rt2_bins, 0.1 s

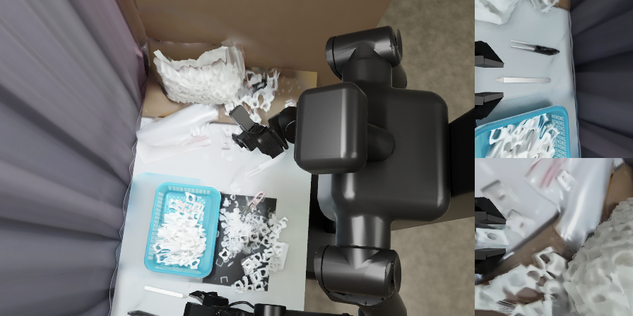R 268 -191 20, 44 -34 -83, -61 -79 0, 32. L 350 369 106, 68 -7 -73, -10 -99 0, 32. Camera 232 228 1366, 3 -24 -97, -99 -10 0

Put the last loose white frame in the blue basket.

0 128 128 128 128 128 128 255 128 128 128 128 128 128 173
